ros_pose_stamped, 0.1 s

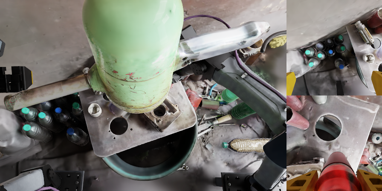R 373 -58 169, 33 31 -89, 65 -76 -3, 45. L 275 406 308, 47 -1 -88, 1 -100 1, 93. Camera 28 34 824, 36 0 -93, 1 -100 0
right_pose: {position: {x: 0.3729, y: -0.0584, z: 0.1689}, orientation: {x: -0.914, y: -0.333, z: -0.213, w: 0.091}}
right_gripper: {position: 0.0451}
left_pose: {position: {x: 0.2748, y: 0.4063, z: 0.3077}, orientation: {x: 0.970, y: 0.009, z: 0.245, w: 0.005}}
left_gripper: {position: 0.0930}

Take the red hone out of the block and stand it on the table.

right_pose: {position: {x: 0.3847, y: -0.0664, z: 0.1376}, orientation: {x: -0.914, y: -0.332, z: -0.219, w: 0.078}}
right_gripper: {position: 0.0253}
left_pose: {position: {x: 0.2748, y: 0.4062, z: 0.3078}, orientation: {x: 0.969, y: 0.009, z: 0.245, w: 0.005}}
